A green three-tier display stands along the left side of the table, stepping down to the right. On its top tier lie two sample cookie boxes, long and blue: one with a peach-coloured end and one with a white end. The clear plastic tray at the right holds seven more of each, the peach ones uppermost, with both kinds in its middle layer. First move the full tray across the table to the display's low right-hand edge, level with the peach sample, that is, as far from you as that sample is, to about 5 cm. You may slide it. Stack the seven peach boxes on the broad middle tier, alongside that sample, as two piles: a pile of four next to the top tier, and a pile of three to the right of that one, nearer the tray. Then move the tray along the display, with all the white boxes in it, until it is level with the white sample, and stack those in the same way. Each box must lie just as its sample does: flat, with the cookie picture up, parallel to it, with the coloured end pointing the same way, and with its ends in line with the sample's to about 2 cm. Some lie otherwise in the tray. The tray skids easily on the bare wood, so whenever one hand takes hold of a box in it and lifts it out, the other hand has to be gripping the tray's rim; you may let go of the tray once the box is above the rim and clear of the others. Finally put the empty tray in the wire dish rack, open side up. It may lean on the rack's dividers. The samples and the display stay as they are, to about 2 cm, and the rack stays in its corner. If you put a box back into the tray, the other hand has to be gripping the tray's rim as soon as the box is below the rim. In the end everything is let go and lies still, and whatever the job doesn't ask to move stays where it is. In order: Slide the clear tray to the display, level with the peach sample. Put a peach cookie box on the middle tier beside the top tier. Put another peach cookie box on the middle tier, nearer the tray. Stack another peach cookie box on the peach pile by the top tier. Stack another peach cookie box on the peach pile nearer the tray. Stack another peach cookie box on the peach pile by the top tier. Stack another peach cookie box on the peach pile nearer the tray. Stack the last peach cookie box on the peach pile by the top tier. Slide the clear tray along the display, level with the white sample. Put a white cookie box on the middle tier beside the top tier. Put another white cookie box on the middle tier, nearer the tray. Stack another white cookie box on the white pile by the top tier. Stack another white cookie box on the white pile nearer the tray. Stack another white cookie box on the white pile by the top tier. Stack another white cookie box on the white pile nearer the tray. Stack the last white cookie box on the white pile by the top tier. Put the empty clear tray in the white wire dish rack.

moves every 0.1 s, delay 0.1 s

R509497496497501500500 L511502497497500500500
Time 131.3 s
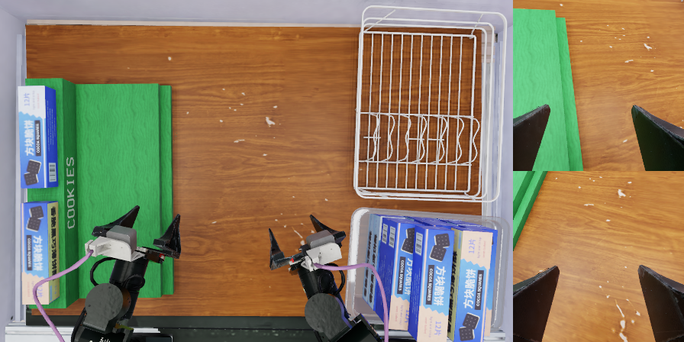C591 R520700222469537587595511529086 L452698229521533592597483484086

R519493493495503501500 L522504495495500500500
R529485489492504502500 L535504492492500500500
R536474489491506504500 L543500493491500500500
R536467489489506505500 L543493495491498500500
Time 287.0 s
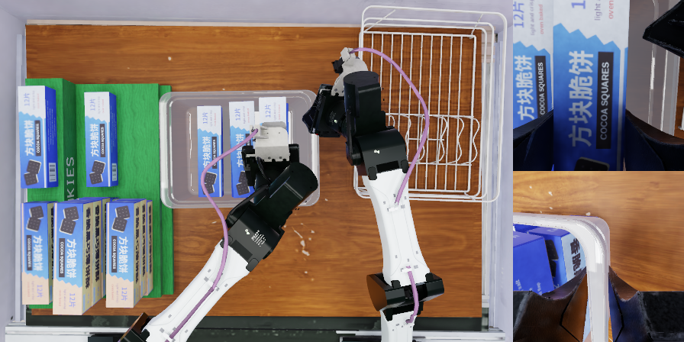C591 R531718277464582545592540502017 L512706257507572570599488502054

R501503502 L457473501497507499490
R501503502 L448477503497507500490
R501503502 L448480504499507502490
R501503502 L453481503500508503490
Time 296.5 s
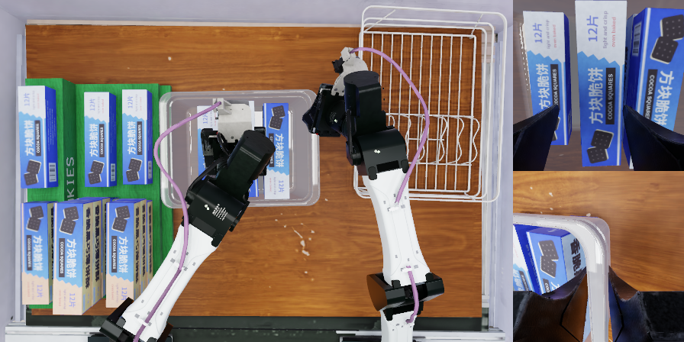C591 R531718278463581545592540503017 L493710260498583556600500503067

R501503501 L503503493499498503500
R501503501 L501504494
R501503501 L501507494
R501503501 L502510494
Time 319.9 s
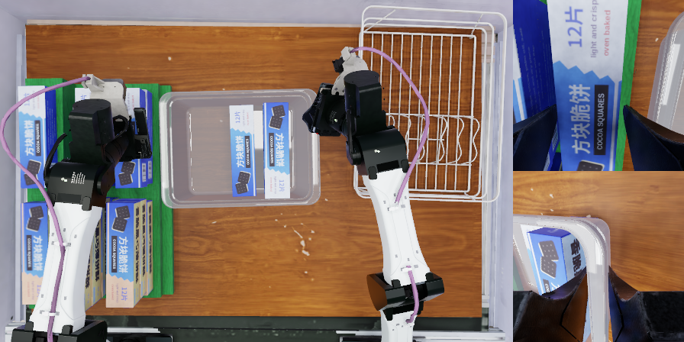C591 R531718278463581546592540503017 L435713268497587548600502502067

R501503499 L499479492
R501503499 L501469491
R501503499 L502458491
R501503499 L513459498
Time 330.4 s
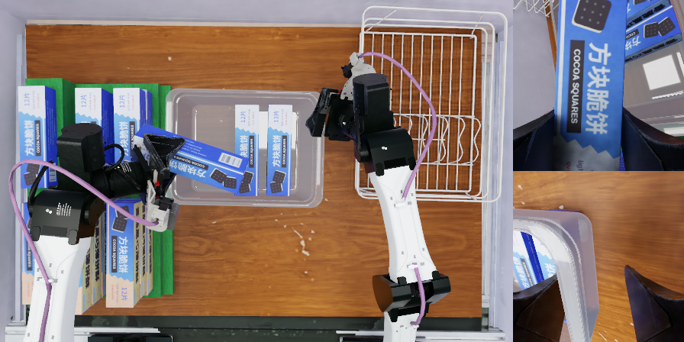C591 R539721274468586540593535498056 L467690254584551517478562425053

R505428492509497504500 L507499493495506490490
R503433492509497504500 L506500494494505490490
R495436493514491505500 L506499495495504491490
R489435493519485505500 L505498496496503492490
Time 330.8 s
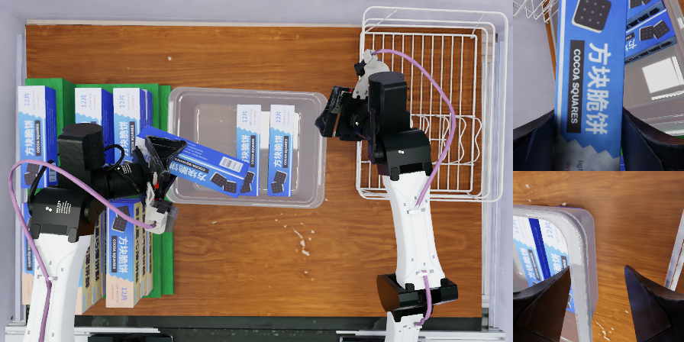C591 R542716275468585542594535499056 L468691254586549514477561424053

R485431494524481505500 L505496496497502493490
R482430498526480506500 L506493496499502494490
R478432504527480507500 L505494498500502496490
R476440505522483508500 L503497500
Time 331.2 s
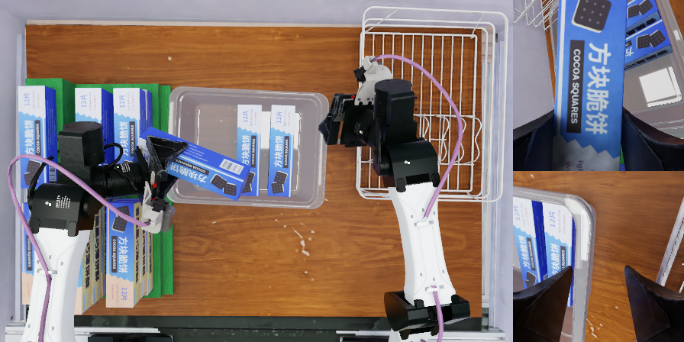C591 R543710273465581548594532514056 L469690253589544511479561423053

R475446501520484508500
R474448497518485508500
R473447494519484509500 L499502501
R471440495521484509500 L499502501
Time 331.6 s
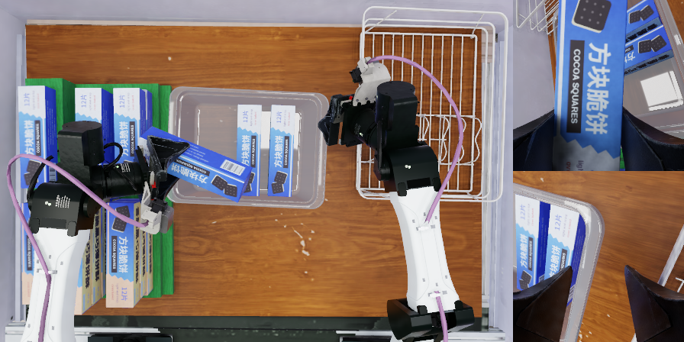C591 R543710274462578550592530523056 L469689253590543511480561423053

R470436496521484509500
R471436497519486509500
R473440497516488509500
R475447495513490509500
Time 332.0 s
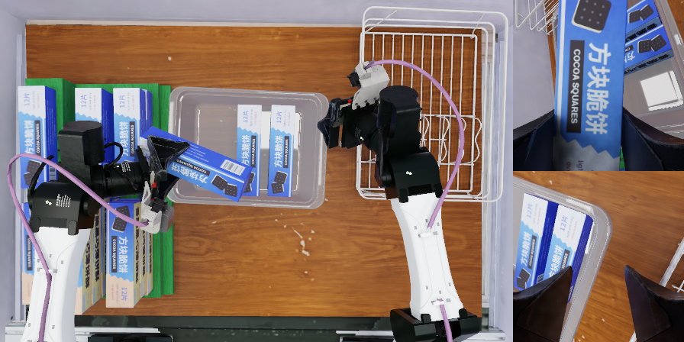C591 R542707276458573555591528531056 L469689253590543510479561424053

R476451492511491508500
R476451491510491508500
R476449491510491508500
R479449493510492508500
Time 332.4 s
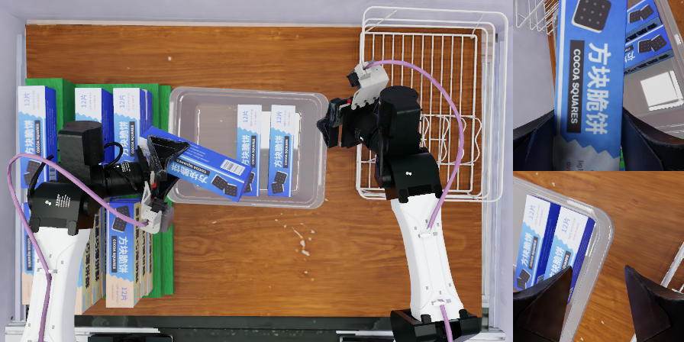C591 R541706275456571555590529533056 L469689253590543510479561424053

R482457495509493507500
R486470497507495505500
R492486499503497503500
R498499501
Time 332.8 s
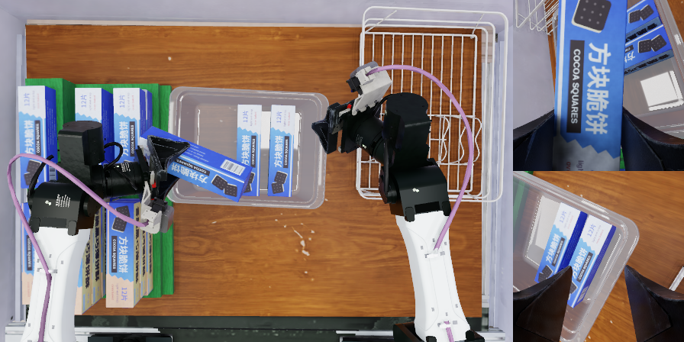C591 R536693274449563558585531542056 L469689253590543510479561424053

R501506502
R502507502
R503509501
R503511501497501499500
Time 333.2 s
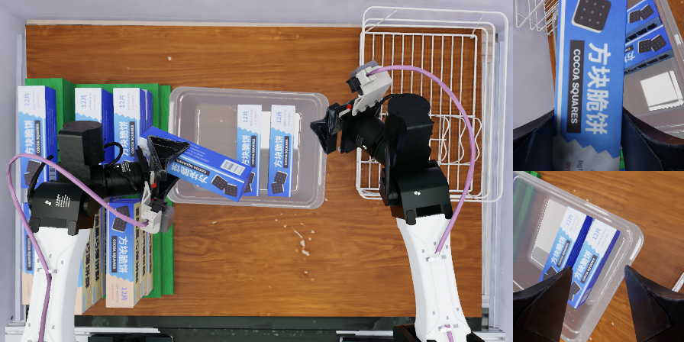C591 R535692275448562559585531542056 L469689253590543511479561424053

R503511500497501499500
R502511500497501499500
R502511500497501499500
R502510500
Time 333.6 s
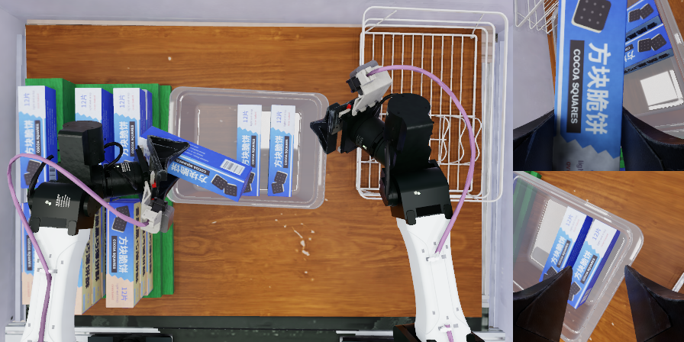C591 R535692275448562559585531542056 L469690253589544511479561424053

R502508500
R501504499
hold
R501498500
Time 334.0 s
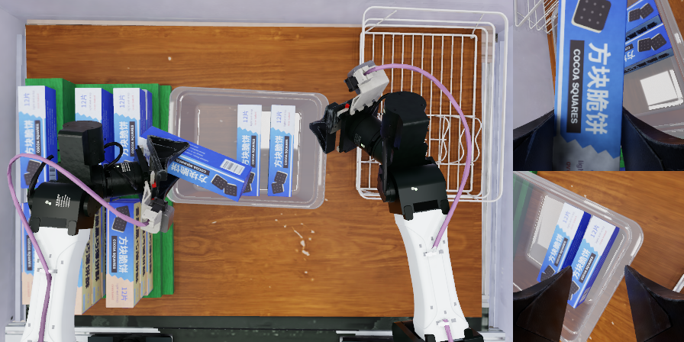C591 R535695274448564557585532541056 L469690253589544511479561424053

R501498501
R501498500
R501498500
R501498500
R500498500
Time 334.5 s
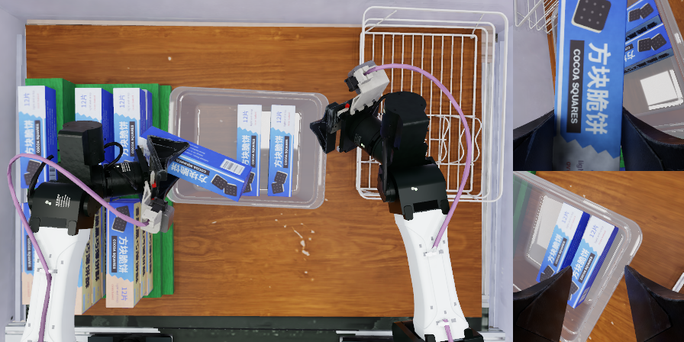C591 R536695274449564557586532541056 L469690253589544511479561424053

R500498500
R500498500
R500498500
R494494495507495501500
R488490491514490501500
R484487485520485502500
R479475483527482503500
R474463483534480505500
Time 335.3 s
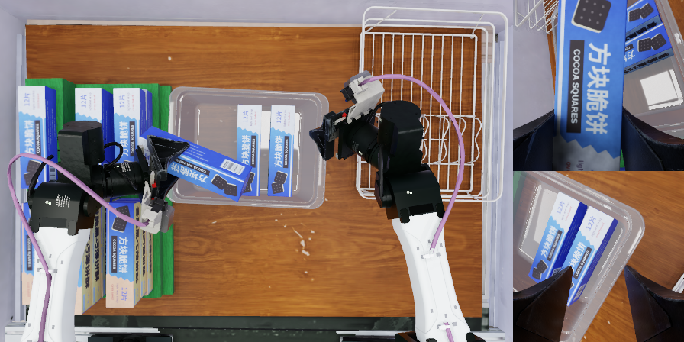C591 R535700270446562557583529547056 L469690253589544511479561424053

R473460483536479506500
R473463482537479506526
R474466483536479506526
R475471481536480505519
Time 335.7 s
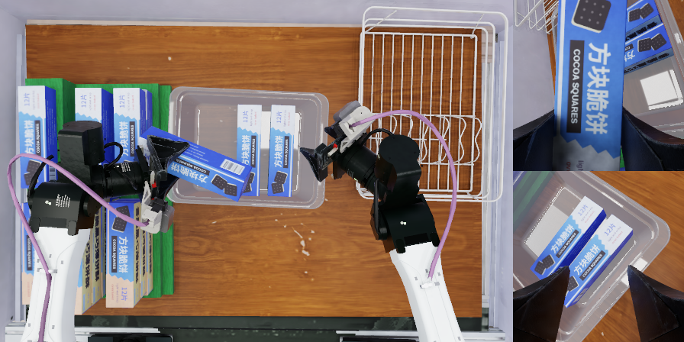C591 R529695264435545561574517566080 L469690253589544511479561424053

R474472480535480505500
R474472478535479505500
R475470478536479505500
R476471478536479505500
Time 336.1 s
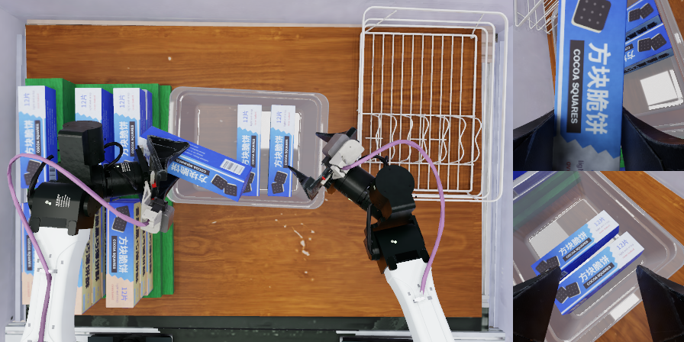C591 R524693258424528559562501579082 L469690253589544511479561424053

R477472477535479505500
R477473476535479504500
R478473475535479504500
R479475474534480504500
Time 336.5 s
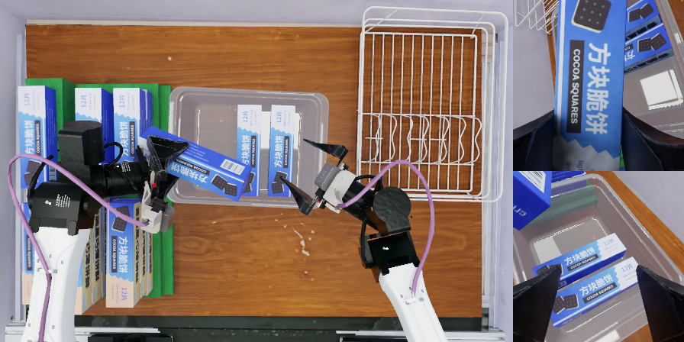C591 R518691254415512551549482585082 L469690253589544511479561424053

R481477474534480504500
R482481474533480504500
R482487474532480504500
R480497477529481503500
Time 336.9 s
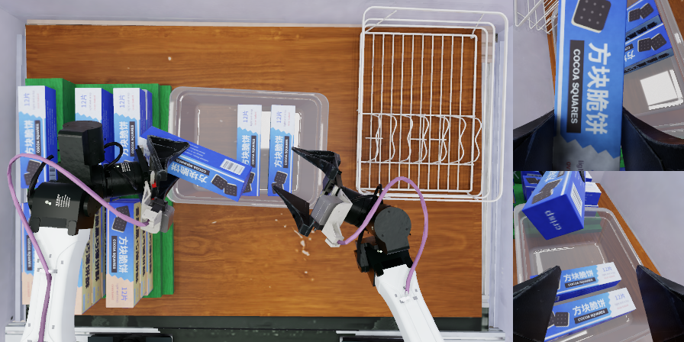C591 R513683249407495537536458583082 L469690253589544511479561424053

R480506480524483502500
R482509483520485501500
R485508487515490501500
R488506491510493501500
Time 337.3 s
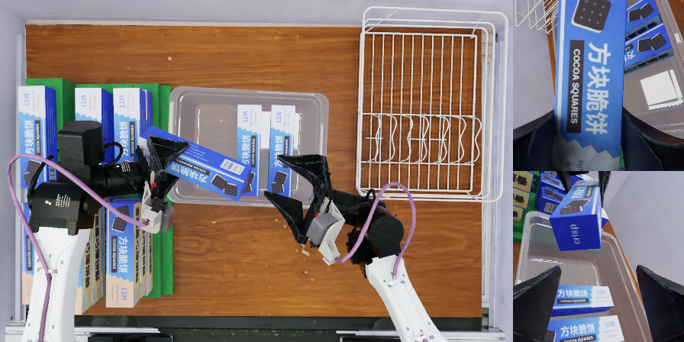C591 R508683245403488522525443579082 L469690253589544511479561424053

R488505495507496500500
R488506498504497500500
R488506501503498500500
R490506502503498500500
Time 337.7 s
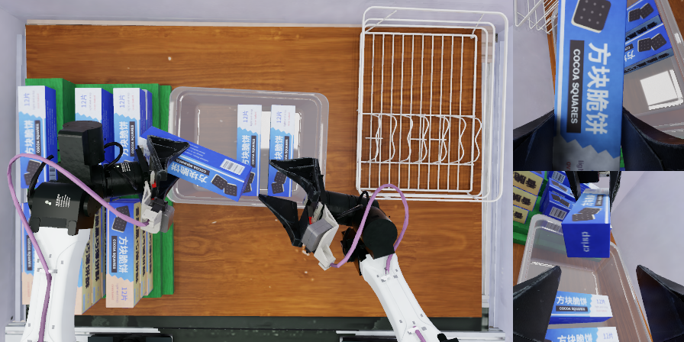C591 R505684244403487518523440577082 L469690253589544511479561424053

R493505502
R496504501
R497503501
R497503501
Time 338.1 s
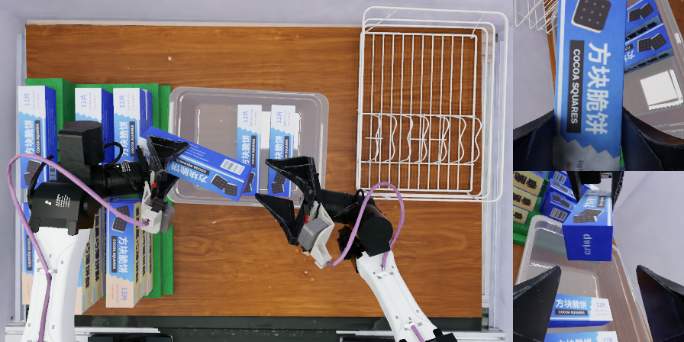C591 R504684244402486517522439576082 L469690253589544511479561424053

R497504501
R497504501
R498504500
hold
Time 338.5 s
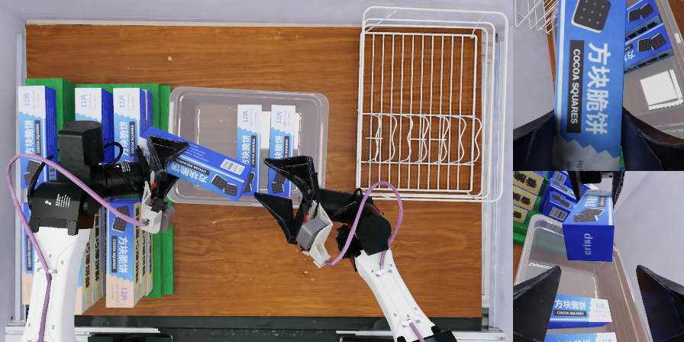C591 R503685245402486517522438576082 L469690253589544511479561424053

hold
hold
hold
hold
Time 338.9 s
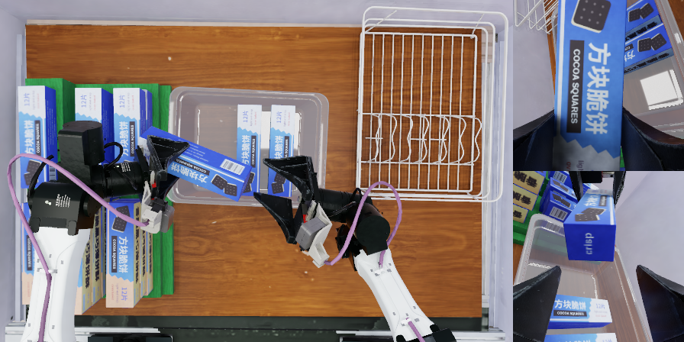C591 R503685245402486517522438575082 L469690253589544511479561424053

R493501499
R486502498
R476504501
R470506506
R472508511497503500500
R476509513496505499500
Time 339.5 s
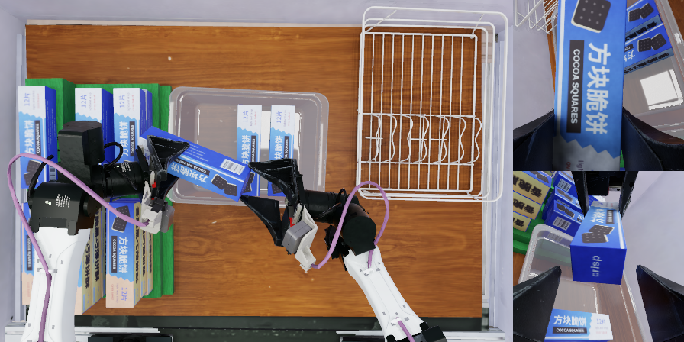C591 R494684243402485512519435574082 L469690253589544511479561424053

R484508513495505499500
R489507512496505499500
R495507510496504499460
R499508508496504499460
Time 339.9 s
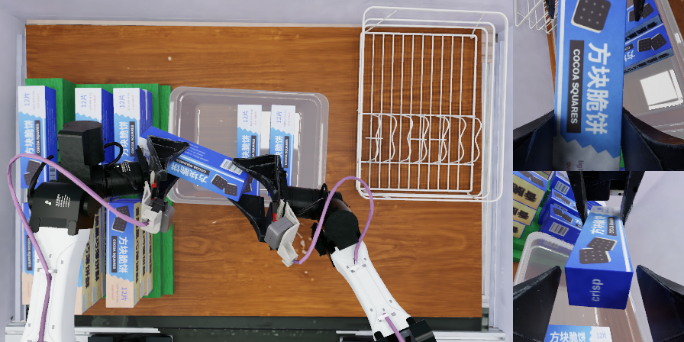C591 R489685245402485513520435574071 L469690253589544511479561424053

R501508506496504499460
R501507505496503499460
R501507505496503499460
R501507505496503499460
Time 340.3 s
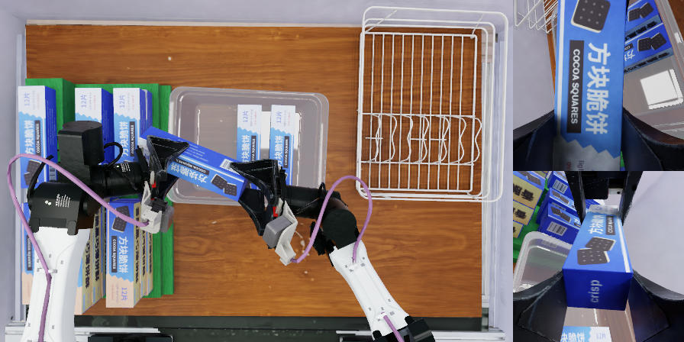C591 R489685246402485514521436574054 L469690253589544511479561424053

R501507505496503499490 L501499500500500500533
R502507505496502498490 L501500499500500500533
R502507504496502498490 L501499499500500500531
R501500501
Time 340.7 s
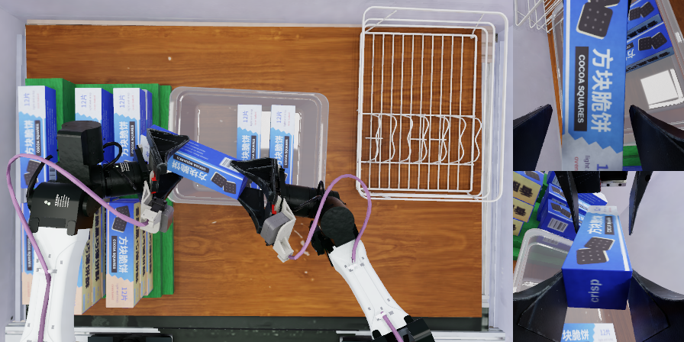C591 R488689247402488517521440577054 L469690253589544511479561424084

R501492500503500501490
R501489498505499502490
R501489498505499502490
R500489497505499502490 L498493494
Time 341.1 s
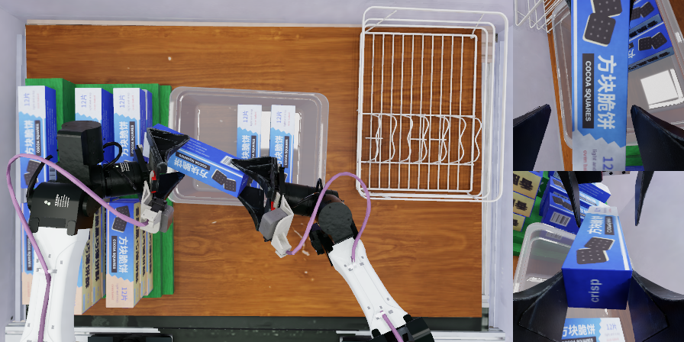C591 R489690247402489518521441578053 L469690253589544511479561424084

R500489497505499502490 L495485489
R500490497504499502490 L494480484500497503500
R500492498503499501490 L494474480501496505500
R500494498 L495474481504491511500
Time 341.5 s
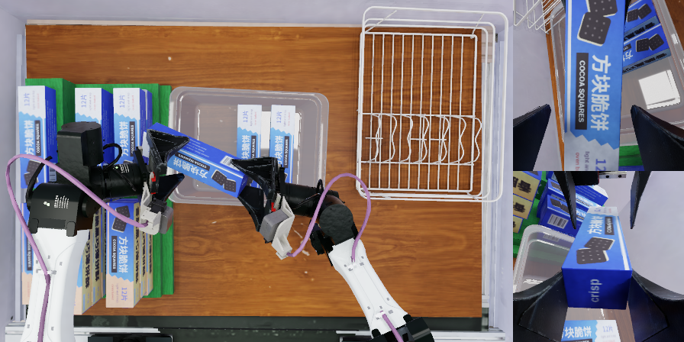C591 R489688247402487518522439576053 L468687251589544512480561424084

R500496498 L496482483504487516500
R500497498495500502490 L498493487503484520500
R500497498490500504490 L502499493503483522500
R500497499490501504490 L499502498504481522500
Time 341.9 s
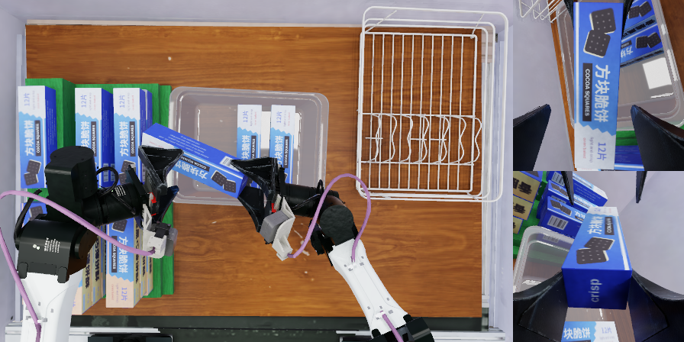C591 R489688247402487517522440577053 L469680245581555522479562425084

R501498500491501503490 L495503500504479523500
R501500501493501502490 L492501500505479523500
R502501502494502501490 L492497500507478523500
R501501502495502501490 L491496500507478523500
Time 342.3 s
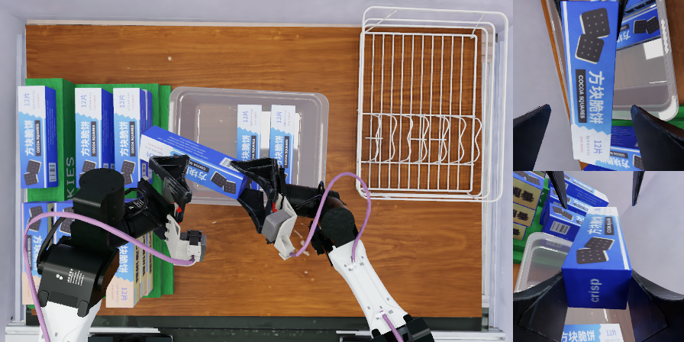C591 R488687246403485517522443579053 L471680244565568534477560424084

R501502502496502501490 L490496499507478523500
R501502502496502501490 L488496502495466508500
R501502502497502500490 L486496504483453491500
R501502501 L485494505475442477500
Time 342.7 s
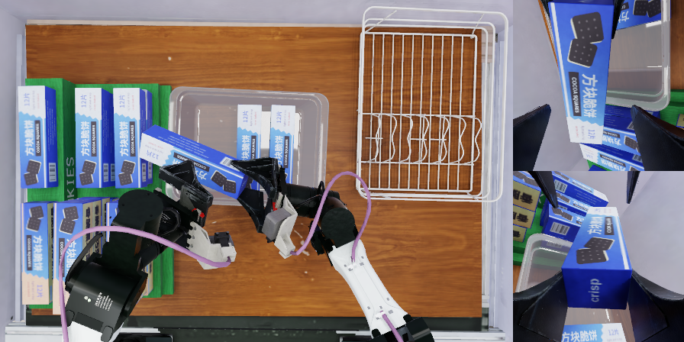C591 R489687247403485519524446580053 L472679242548575545488556418084

L489499506469437469500
R501502500 L491509504464435465500
R501502499 L491513502461434463500
R500502499 L492511501461433461500
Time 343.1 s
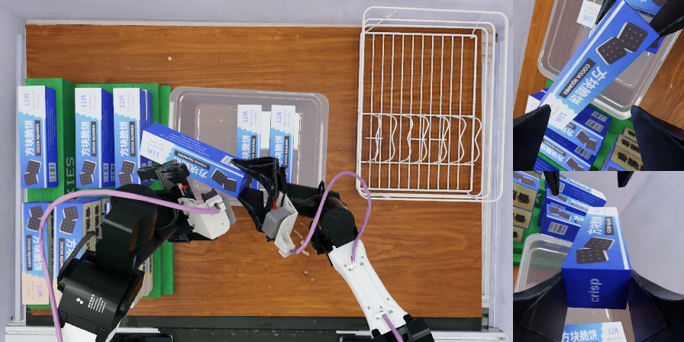C591 R489687247403485520525446580053 L471677243545575549549525416084

R500501499 L495507501462434460500
L498504501463434459500
L500502503464435459500
L502503503464435459500
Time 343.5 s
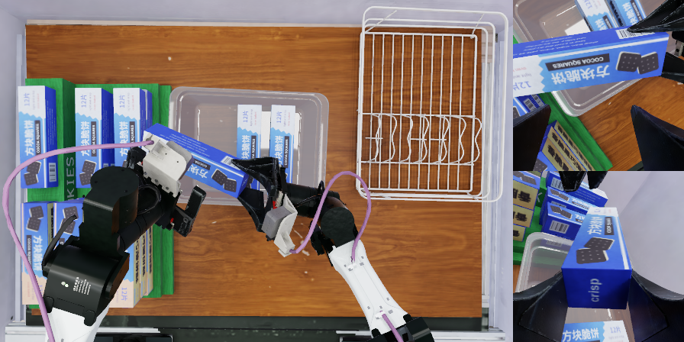C591 R489688247403486520525447581053 L469677243542576549589476461084

R500498499 L502503504464435459500
R500498499 L502506504463435458500
L501503505465435458500
L500495507468434459500
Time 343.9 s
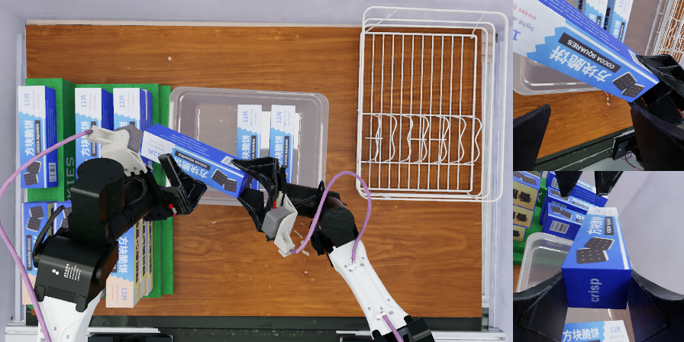C591 R489687247403486520525447581053 L470682243541580543576444532084

L499486508471434459500
L500482509484446476500
L500484510495458494500
L500488512502469510500
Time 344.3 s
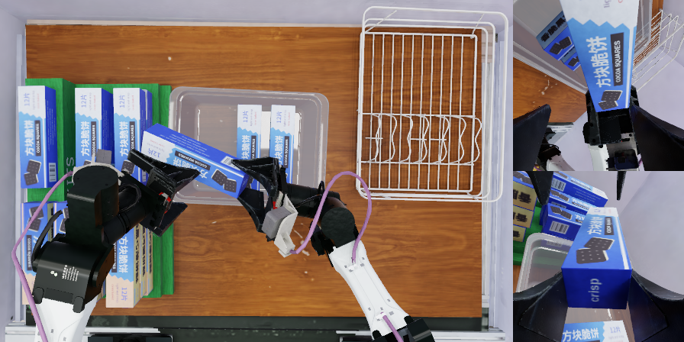C591 R489687247403486520525447581053 L469680243539581544530443577084

L501493510505475520500
L498492509506477524500
L492496509506477527500
L487505509503481522500
